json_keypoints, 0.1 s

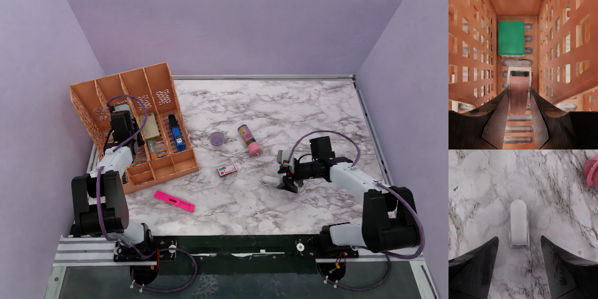R 230 -162 47, 14 79 -60, 98 -18 -1, 57. L 390 382 76, 72 25 -65, 33 -94 0, 26. Camera -146 58 961, 48 -2 -88, -2 -100 2
{"right": {"points": [214.0, -256.6, 119.2, 192.5, -155.0, 47.7, 268.2, -168.8, 46.8]}, "left": {"points": [303.6, 351.6, 153.7, 397.6, 360.5, 76.1, 382.4, 403.7, 76.2]}}

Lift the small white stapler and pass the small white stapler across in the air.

{"right": {"points": [217.6, -253.6, 107.5, 196.2, -154.2, 33.1, 271.7, -167.9, 32.6]}, "left": {"points": [303.6, 351.6, 153.8, 393.2, 372.7, 76.1, 386.6, 391.6, 76.2]}}
